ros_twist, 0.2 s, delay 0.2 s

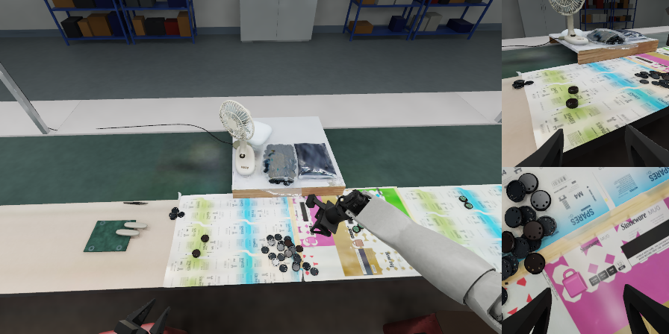R 640 -179 94, 20 42 -88, 89 -45 -1, 60. L 355 317 128, 90 -42 -9, -42 -91 1, 49. Base. Camera 158 62 900, 69 0 -72, 0 -100 0

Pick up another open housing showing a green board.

right_twist: {linear: {x: 0.069, y: -0.158, z: 0.053}, angular: {x: 0.03, y: -0.08, z: -0.11}}
right_gripper: {position: 0.061}
left_twist: {linear: {x: 0.000, y: 0.000, z: 0.000}, angular: {x: 0.00, y: 0.00, z: 0.00}}
left_gripper: {position: 0.050}
cmd_vel: {linear: {x: 0.000, y: 0.000}, angular: {z: 0.00}}
